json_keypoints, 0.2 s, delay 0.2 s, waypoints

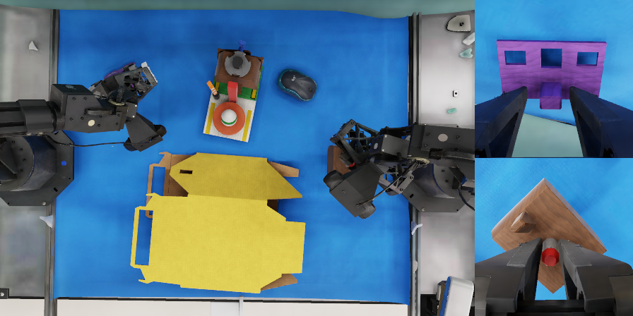R 10 -242 108, -12 7 -99, 68 73 -3, 12. L 193 262 44, 52 26 -81, -48 88 -2, 32. Camera 3 -3 722, 2 0 -100, 2 -100 0
{"right": {"points": [24.6, -250.0, 226.4, -1.1, -253.2, 108.2, 20.5, -230.1, 107.1]}, "left": {"points": [130.2, 230.7, 141.3, 180.5, 285.1, 43.4, 205.3, 239.2, 44.5]}}

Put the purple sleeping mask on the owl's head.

{"right": {"points": [33.9, -207.5, 241.7, 13.7, -208.0, 123.0, 30.4, -197.0, 121.8]}, "left": {"points": [130.6, 232.0, 138.4, 181.6, 287.5, 41.4, 206.1, 241.3, 41.9]}}
